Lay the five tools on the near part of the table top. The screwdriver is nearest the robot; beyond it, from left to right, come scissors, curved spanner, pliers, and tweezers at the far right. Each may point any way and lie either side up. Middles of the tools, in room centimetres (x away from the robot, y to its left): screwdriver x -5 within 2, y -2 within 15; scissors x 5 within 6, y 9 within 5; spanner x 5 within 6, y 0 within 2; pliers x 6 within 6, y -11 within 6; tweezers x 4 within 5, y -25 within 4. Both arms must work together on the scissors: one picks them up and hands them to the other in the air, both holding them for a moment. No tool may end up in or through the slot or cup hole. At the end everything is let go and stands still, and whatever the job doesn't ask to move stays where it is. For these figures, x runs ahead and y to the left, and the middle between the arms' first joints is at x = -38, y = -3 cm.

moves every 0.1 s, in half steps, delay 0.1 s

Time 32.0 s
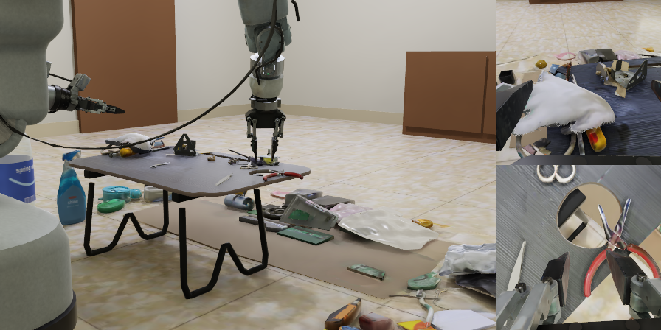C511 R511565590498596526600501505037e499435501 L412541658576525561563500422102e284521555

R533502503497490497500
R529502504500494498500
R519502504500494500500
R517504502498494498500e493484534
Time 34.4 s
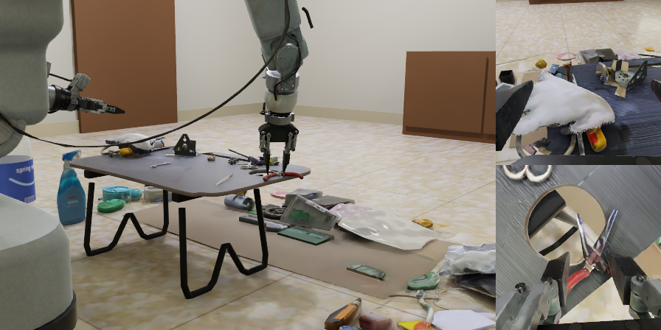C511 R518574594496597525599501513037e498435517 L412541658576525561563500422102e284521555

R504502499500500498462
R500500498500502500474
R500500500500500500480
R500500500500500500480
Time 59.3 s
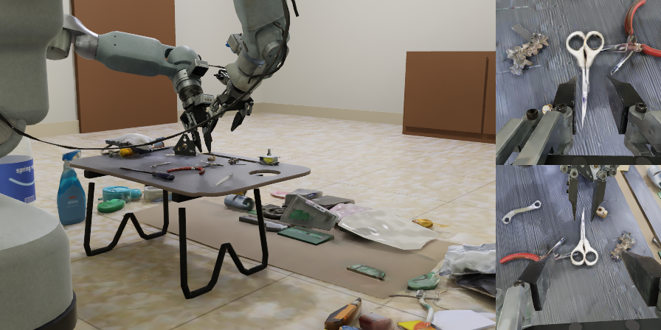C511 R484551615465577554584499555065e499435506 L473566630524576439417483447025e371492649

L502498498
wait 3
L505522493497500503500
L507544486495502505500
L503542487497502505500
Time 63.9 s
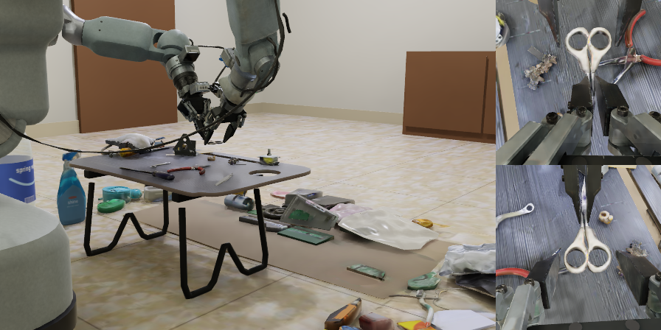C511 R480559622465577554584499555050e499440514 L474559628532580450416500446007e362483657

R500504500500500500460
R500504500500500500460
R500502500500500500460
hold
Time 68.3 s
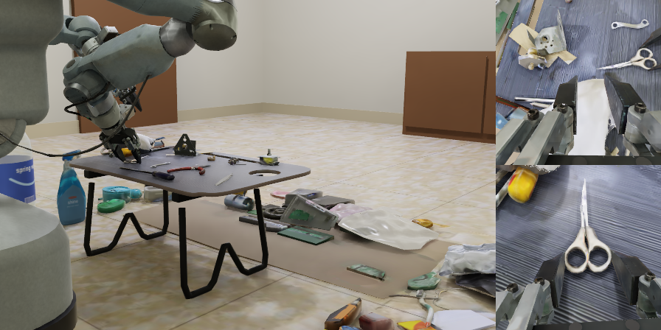C511 R425573632521576561595500467045e484485547 L423543666556575463445500416025e301471655

R500502500500502500515
R498502500500500500506
hold
hold
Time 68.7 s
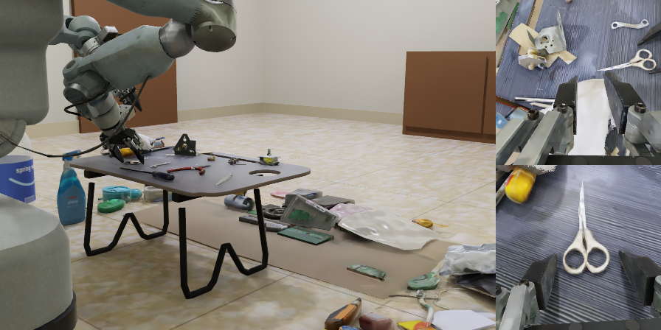C511 R425574632522576561594499467061e484486547 L423543666556575463445500416025e301471655

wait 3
R496468493
R495436487
R494412489
R496410491
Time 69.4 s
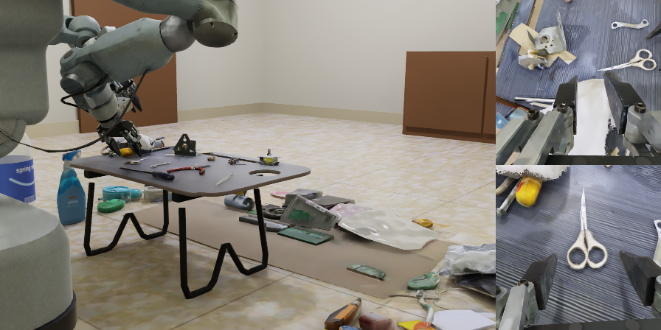C511 R424567630522577560594499467061e485483547 L423543666556575463445500416025e301471655

R497444495e510486492
R498476500e505500493
hold
hold
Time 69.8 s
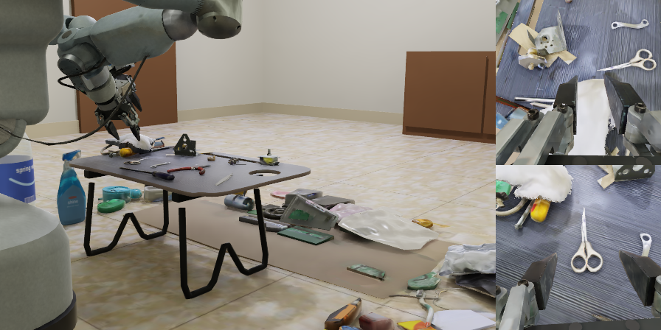C511 R424558629522576561594500467061e487480546 L423543666556575463445500416025e301471655

hold
hold
hold
hold
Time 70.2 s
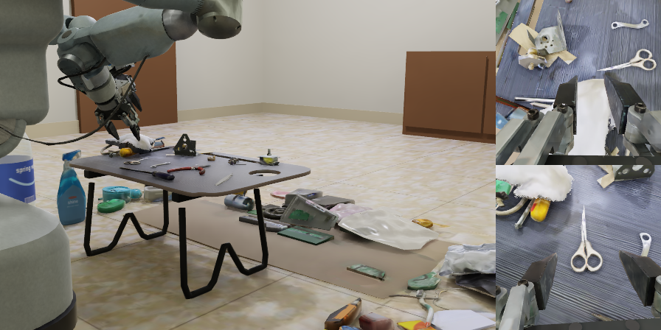C511 R424558629522577561594500467061e487480546 L423543666556575463445500416025e301471655

hold
hold
hold
hold
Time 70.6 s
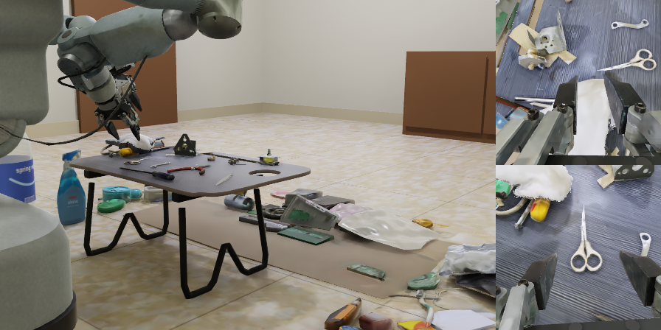C511 R424558629522577561594500467061e487480546 L423543666556575463445500416025e301471655

hold
hold
hold
hold
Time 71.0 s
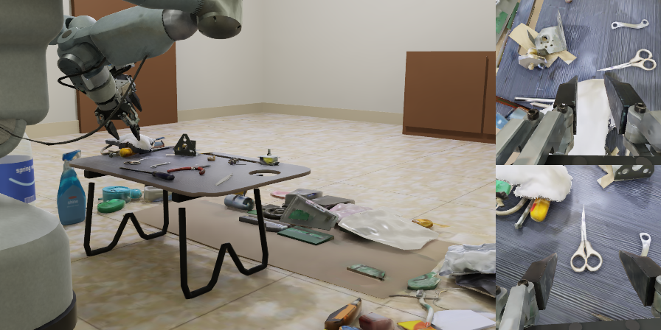C511 R424558629522577561594500467061e487480546 L423543666556575463445500416025e301471655

done
